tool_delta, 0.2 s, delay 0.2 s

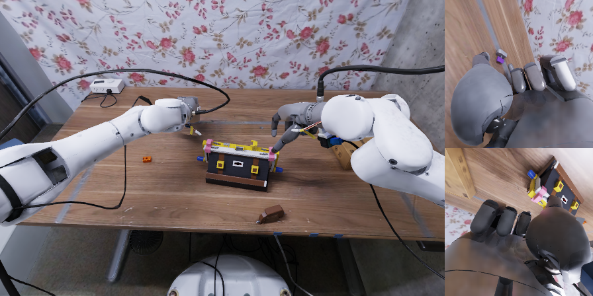R 145 443 439, -17 98 2, -19 -1 -98, 51, tips -46 -130 238, -44 -194 239, -13 -138 139, 5 -143 129, 24 -149 124. L -184 555 681, -72 48 49, 57 2 82, 52, tips -62 137 227, -61 199 227, -25 148 130, -6 153 123, 13 163 111. Camera 617, -1 73 69, 100 1 0

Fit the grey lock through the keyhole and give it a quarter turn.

R500500500500500500503t500500500i500500500m500500500r500500500l500500500 L487515503498506503503t500500500i500500500
